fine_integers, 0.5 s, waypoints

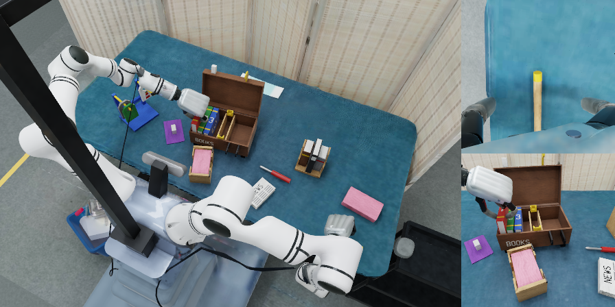R 244 -522 32, 2 -17 -98, 99 13 0, 94, tips -5 70 143, -12 152 152, -15 87 76, -34 78 72, -51 80 66. L 429 104 126, -2 -1 -100, 11 -99 1, 22, tips 1 94 120, 21 117 148, 21 87 84, 37 78 73, 54 80 67. Camera -237 -341 1155, 48 22 -85, 42 -91 1
24401,-52239,3247,19761,22633,-1780,9419,-495,6992,14350,-1186,15240,15180,-1540,8675,7638,-3425,7848,7247,-5148,8044,6628,42932,10358,12562,31278,1768,-258,2152,125,9376,12039,2085,11688,14820,2123,8667,8376,3704,7771,7263,5430,7989,6716

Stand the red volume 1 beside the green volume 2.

24429,-52239,3264,19742,22639,-1778,10042,-494,7052,14322,-1194,15181,15191,-1540,8675,7638,-3422,7852,7238,-5146,8046,6625,42947,10529,11226,31251,1787,-263,0,144,9335,12115,2087,11631,14802,2122,8667,8375,3702,7772,7259,5429,7989,6716
